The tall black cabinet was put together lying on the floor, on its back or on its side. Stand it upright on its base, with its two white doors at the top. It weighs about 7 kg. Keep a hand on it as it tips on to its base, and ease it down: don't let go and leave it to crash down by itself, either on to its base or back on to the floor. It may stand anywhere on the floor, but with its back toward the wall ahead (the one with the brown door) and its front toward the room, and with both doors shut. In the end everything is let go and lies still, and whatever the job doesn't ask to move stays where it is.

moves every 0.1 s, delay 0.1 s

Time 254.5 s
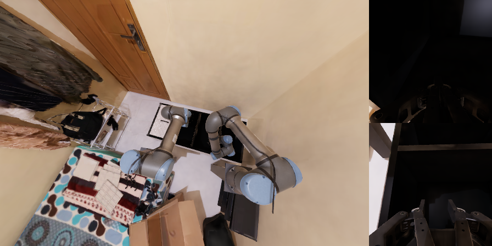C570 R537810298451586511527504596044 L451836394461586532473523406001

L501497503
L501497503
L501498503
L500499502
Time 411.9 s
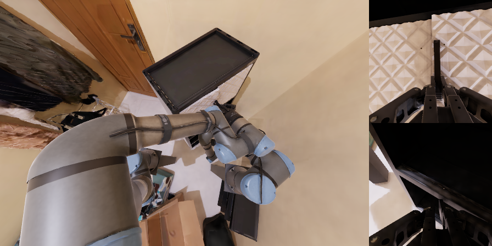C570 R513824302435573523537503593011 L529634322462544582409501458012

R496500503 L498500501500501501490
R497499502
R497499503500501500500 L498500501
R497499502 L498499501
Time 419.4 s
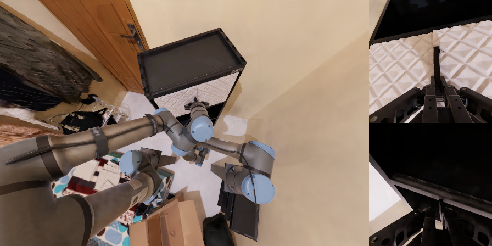C570 R477825317457573554579502561011 L502636328495567574400501493013

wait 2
L499500501
R499500501
R498500502 L499500501
R498500502 L498500501500501500490
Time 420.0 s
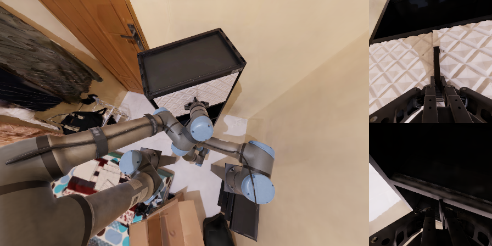C570 R477825317457573554579502561011 L501636329495567574400501493013

R496500503500501500500 L497500502
R495500504500502500500 L496500502499502500490
R493500505 L494500503
R492499505500503500500 L494499504499503500490
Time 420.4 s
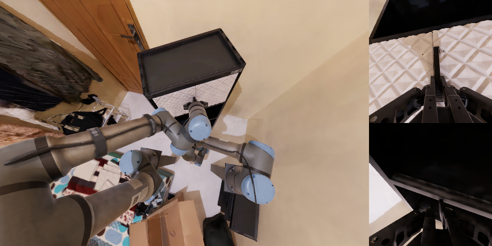C570 R475825318458573554580501560011 L500636329496568573400500495013

R491499506 L493499505
R491499506500503500500 L493499505499503500490
R491500506500502500500 L493499505
R492500507500503500500 L494499505499503499490
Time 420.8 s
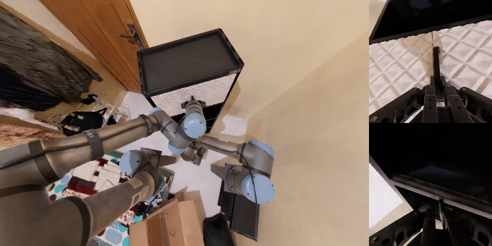C570 R472825320460573555582501558011 L497636331498568573400500497013

R491500507 L494499505
R491500507500503500500 L494499505500503499490
R491500506 L493499505499502500490
R491499507500503500500 L493499505499503500490
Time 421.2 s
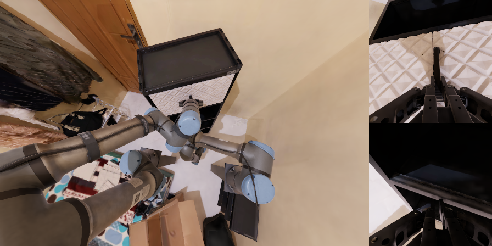C570 R469825322461573557583501555011 L495636332500569572400500500013

R491499506500502500500 L493499505
R492499507501503500500 L493499505500503500490
R492500507501503500500 L494499505
R491500507 L494499505499503500490
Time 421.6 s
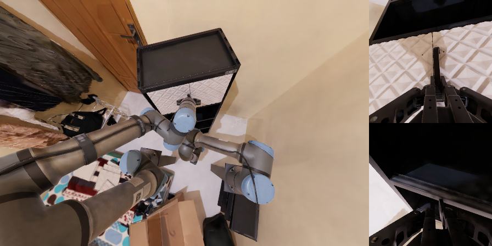C570 R466825325464572559585501552011 L492636334502570572400500503013

R492500507500503500500 L494499505
R492500507 L494499505499503499490
R492500508500503500500 L494499505
R492500508500503500500 L494499506499503500490
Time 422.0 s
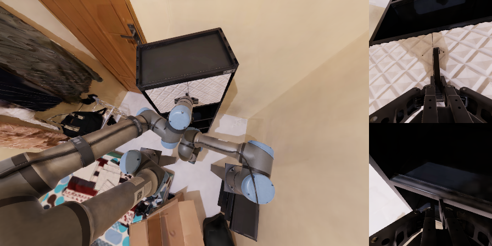C570 R463825327465572560587501550011 L489636336505571571400501506013

R492499508500503500500 L494499506
R492499508500503500500 L494499506499503500490
R492500507500502500500 L494499505
R492500508500503501500 L494499505499503499490
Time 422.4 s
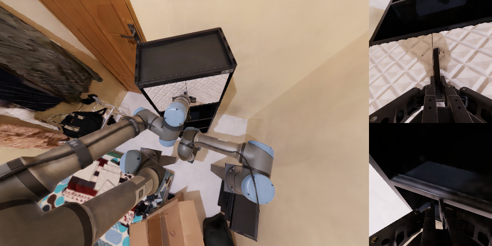C570 R460825330468572561589501546011 L486636338506572570400500509013

R493500508500503501500 L495499505500503500490
R493500508500503500500 L495499506499503500490
R493500508500503500500 L495499506500503500490
R493499508 L494499506
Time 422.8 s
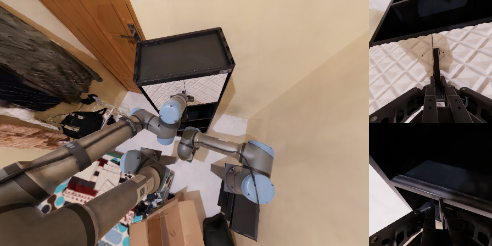C570 R457825333470572562590501543011 L484636340508572569401500512013

R493499508500503500500 L495499506500503500490
R493500508 L495499506499503500490
R493500508500503500500 L495499506499503500490
R493500508500503501500 L495499506
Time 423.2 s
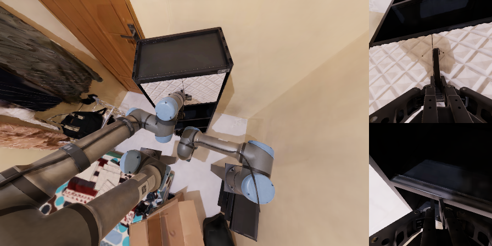C570 R454824336471572563591501541011 L482636342510573568401500515013

R496500505 L497499504
R496500505 L497499504499502500490
R497500505500502500500 L498499503
R496500506 L497499504
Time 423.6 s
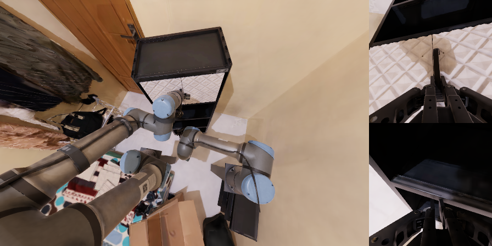C570 R452824337472572564592502538011 L480636344511573567401500517013

R497500505 L498499504500501499490
R497500505501501500500 L498499504500502499490
R497500505 L498499504
R497500504500502500500 L498499503
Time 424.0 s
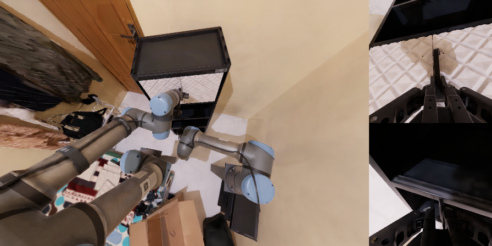C570 R451824339473572564593502537011 L479636345512574567402500518013

R499502503 L499499502500501500490
R499501503 L499499502
R498500503500501500500 L498499503500502500490
R499501502 L500499503
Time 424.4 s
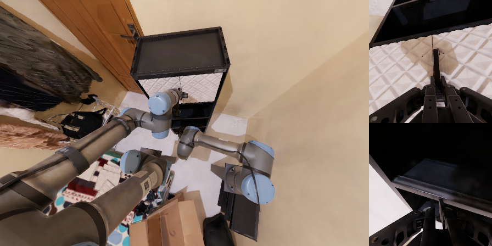C570 R450824340474572565594502535011 L478636346513574566402500519013

R499501503 L499499503
R498501502
hold
R500501501500501499500 L500499501
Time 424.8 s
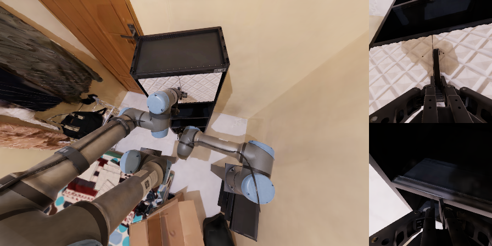C570 R449824341475572565594502535011 L477636346514574566402500520013

R501501502 L500499502499501500490
R500501502 L499499502
R499500503 L499500502
R499501502500501500500 L499500502
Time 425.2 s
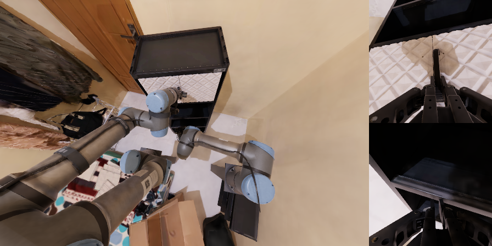C570 R449824342476572565594501534011 L477636347514574565402500521013

R499501502 L499499502
R499501502 L500499502500501500490
R500501502 L500499501
L500499501
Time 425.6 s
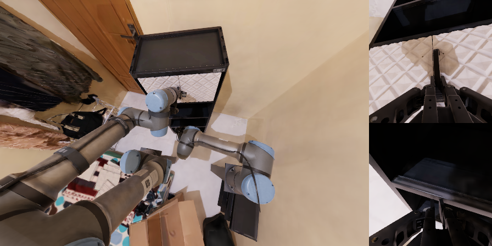C570 R448824342476572566594501533011 L476636347514574565402500521013

R502501501
R502501500
R502501500
R502501500
R502501500
R502501500
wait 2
R501501497
R501501493
R505502493
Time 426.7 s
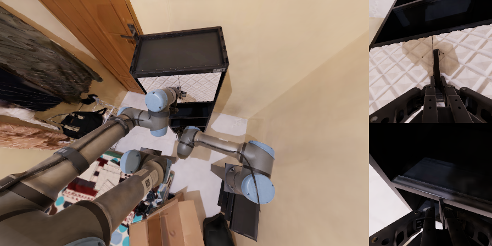C570 R448824342477572566594501533011 L476636347514575565402500521013

R507502495
R509502498499499500500
R511503497
R510503497
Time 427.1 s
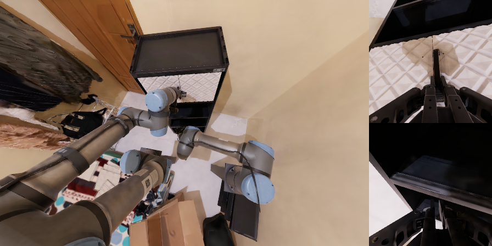C570 R451825341476572565594501533011 L476636347515575565402500521013

R507502498499499500500
R507502499
R506502499
R504501499
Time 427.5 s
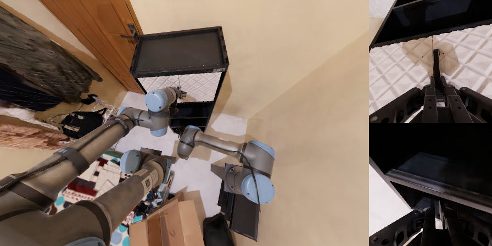C570 R453825341476573564594501534011 L476636347515575565402500522013

R504502499
R505502500499499500500
R506503500
R505503500
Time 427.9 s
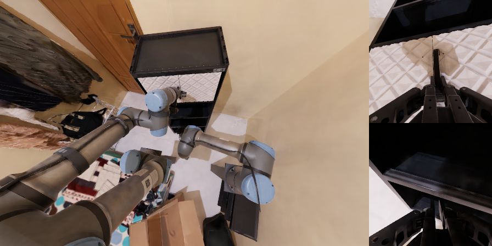C570 R455825341475573564594502535011 L476636347515575565402500522013

R503502500
R504502499499499499500
R504502499
R504501499
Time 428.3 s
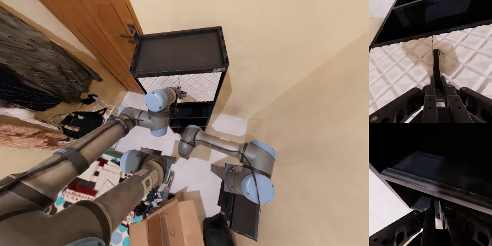C570 R457826341476574563594501535011 L476635347515575565402500522013

R502500500
R502501500
R502501500
hold
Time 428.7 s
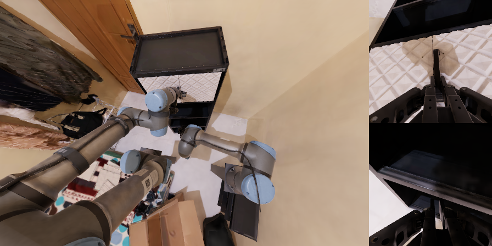C570 R457826342475574563594501535011 L476635347515575565402500522013

R501501500
R501502500
R501502501
R501502501
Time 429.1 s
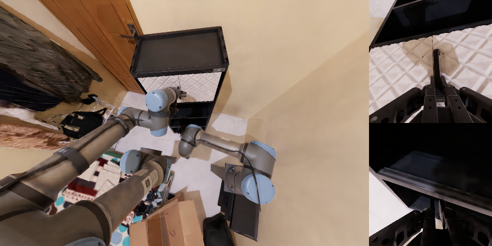C570 R457826342475574563594501535011 L476635347515575565402500522013

R501502501
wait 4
R500501500
L500500501
R499500501 L499500502
R499500502 L498500502500501500490
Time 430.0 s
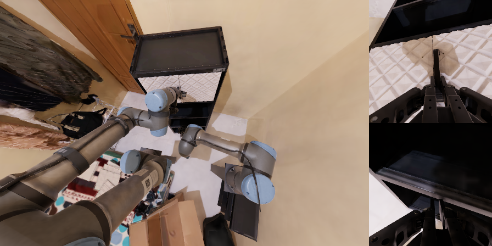C570 R457826343475574563594501535011 L476635347515575565402500522013

R497500503499501500500 L497500503
R496500505 L495500503500502500490
R494499506499502500500 L494501504
R491498508 L492502505
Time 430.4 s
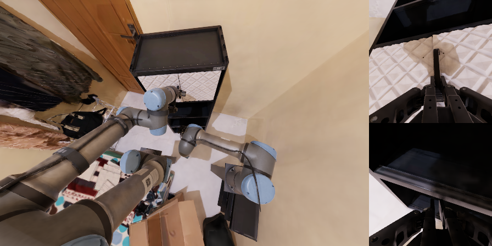C570 R457827344476575562594501535011 L476635349517574565403501524013

R491498509500502500500 L492503505500501500490
R491498510500502500500 L492503506499502500490
R493498509500503500500 L493503505
R492498510 L493503505499502501490
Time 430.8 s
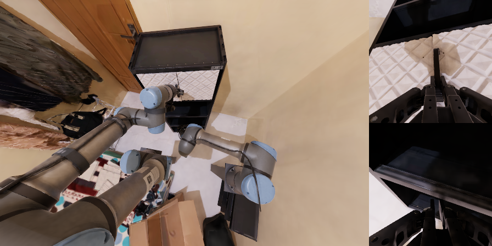C570 R454827346478575562595501532011 L473635351518574565403501526013

R492497510500503500500 L492503504
R491497511 L492503505500502501490
R493498509500503500500 L494503505
R491497510 L493503505499502500490
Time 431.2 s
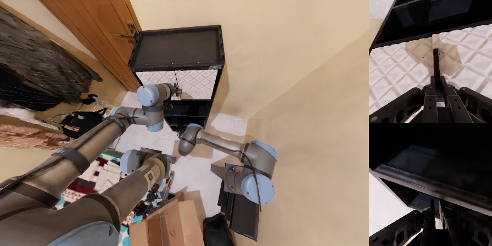C570 R451827349480575562595501530011 L471634353519574565404500528013

R493498509500502500500 L494503505
R493499510500502500500 L494503505499503500490
R494500510 L494503505
R493498510500503500500 L493503506500502500490
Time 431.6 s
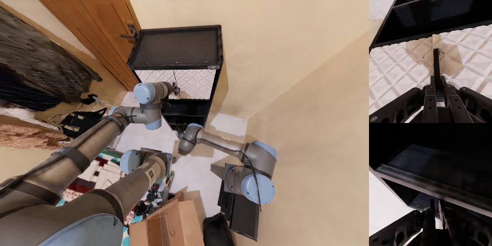C570 R449826352481576563596501528011 L468635356521574564405500531013

R495499509 L494503505500502500490
R494499509500503500500 L494502506
R492498511 L493503506499502500490
R494499510500503500500 L494503506
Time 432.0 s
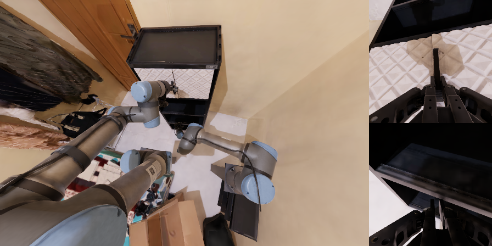C570 R447827355483576563597501526011 L467635358522574564405500532013

R495499510 L494503506499503500490
R495499509500503500500 L495503505
R494498510 L494503506499502500490
R494499510500503500500 L495503506499502500490
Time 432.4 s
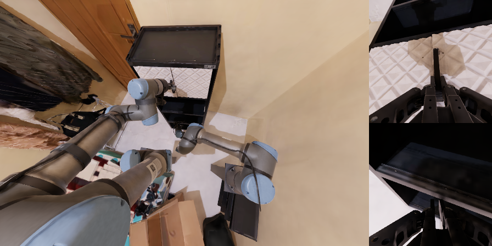C570 R445826358485576563597501523011 L465635360524574563406500535013

R494499510 L494503506
R495500510499503500500 L494503506500502500490
R495500510 L495503506
R495499510500503500500 L495503506499502500490
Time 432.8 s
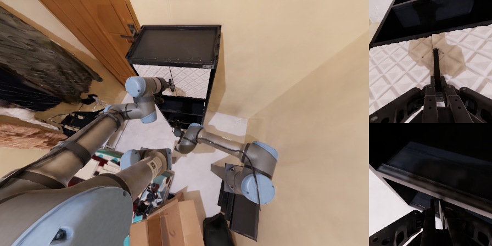C570 R442827361487577563598501520011 L462635363526573563407500538013

R495499510 L495502506499502500490
R496499510500503500500 L495502506499503500490
R495500510 L495502506
R496500510499503500500 L495503506500502500490
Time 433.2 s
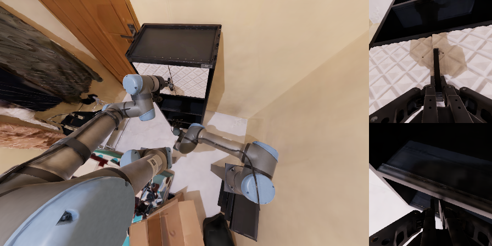C570 R440826365488577563598501517011 L461635365527574562408500540013

R497500507 L497503504
R498499506 L497503504
R498499506 L497503503499501500490
R498499507500501500500 L497503504
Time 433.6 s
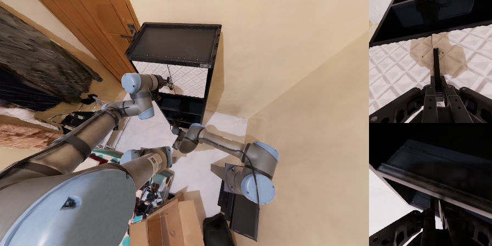C570 R439826367489577563599501516011 L459635367528573562409500541012

R498500507 L497503503499502500490
R498500506500502500500 L497503503
R498500506 L497503502
R499499505 L498503503
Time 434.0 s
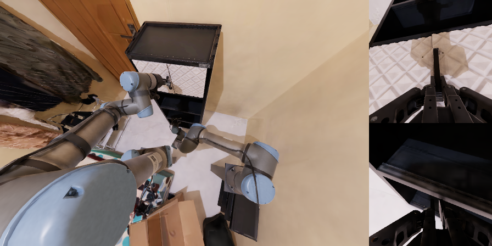C570 R438827368490577563599501515011 L458635368529573561410500543012

R499499505500501500500 L498503502
R499499505 L498503502499501500490
R499500505 L498503501
R499500504500501500500 L498503502
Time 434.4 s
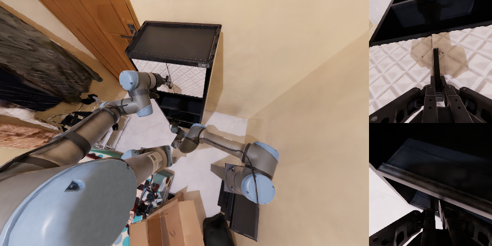C570 R437826370491577563599501514011 L458635370530573561410500544012

R499500504 L499503501
R500499503500502500500 L499503501
R500499503 L499503500499501500490
R500499503 L499503501
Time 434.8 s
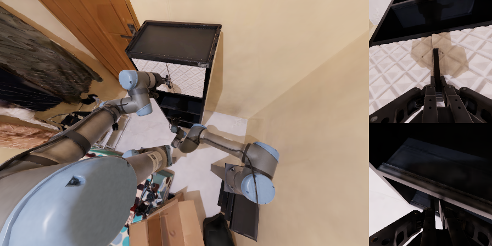C570 R437827371492578562599501512011 L457635370530573561410500544012

R499499504 L499503501
R499499503 L499503501
R499499503 L498503501
R500499503 L498503501
